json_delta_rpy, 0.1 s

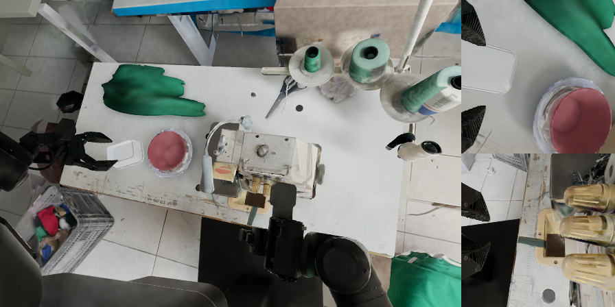R 82 -79 126, 0 43 -90, -12 -90 -42, 29. L 326 421 87, 16 -41 -90, -88 -47 6, 78. Camera 154 -211 858, 20 26 -94, 5 -96 -26

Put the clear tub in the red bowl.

{"left": {"position": {"x": -0.2, "y": 3.8, "z": -0.9}, "rotation": {"roll": 0.2, "pitch": -0.7, "yaw": -2.2}, "grip": 0.91}}
